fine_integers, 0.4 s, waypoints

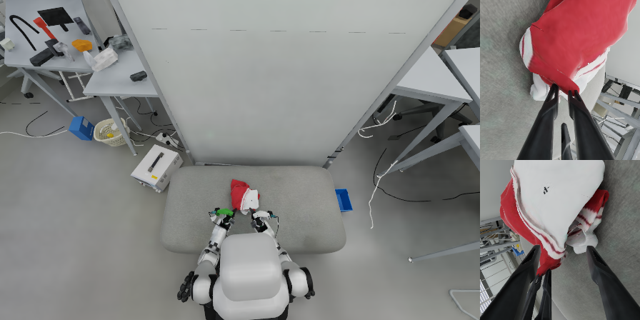R 326 -47 82, 70 26 -67, -63 -23 -74, 41. L 347 51 78, 65 -41 -64, 55 -34 77, 9. Camera 72 14 1241, 46 -1 -89, -6 -100 -2
32600,-4668,8176,-19565,13638,-6095,4120,34732,5054,7778,20325,11242,5179,949

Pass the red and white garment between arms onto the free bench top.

34611,-3685,5596,-19598,13600,-6086,4120,34734,5065,7777,20323,11259,5193,0
